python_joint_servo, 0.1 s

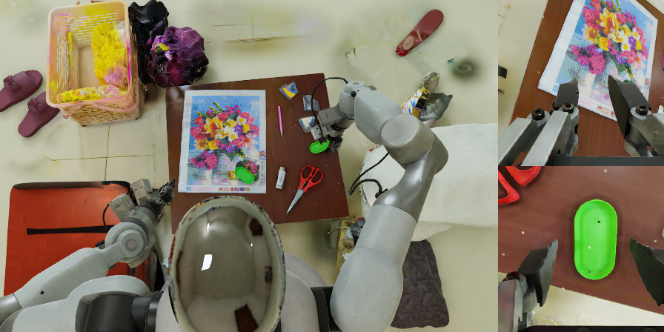R joints 24 61 -111 51 38 16 -46, 533 -277 32, -7 19 -98, 94 34 0, 60. L joints 80 -19 -3 -132 -99 -10 -37, 364 214 186, 68 -21 -70, 23 -85 48, 25. Camera 11 -30 1397, 31 0 -95, -3 -100 -1
right.servo_j([0.425, 1.071, -1.939, 0.883, 0.658, 0.273, -0.808])
right.gripper.move(0.060)
left.servo_j([1.399, -0.331, -0.052, -2.307, -1.731, -0.167, -0.646])
left.gripper.move(0.025)

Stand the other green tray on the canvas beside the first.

right.servo_j([0.380, 1.092, -1.935, 0.831, 0.659, 0.291, -0.795])
right.gripper.move(0.056)
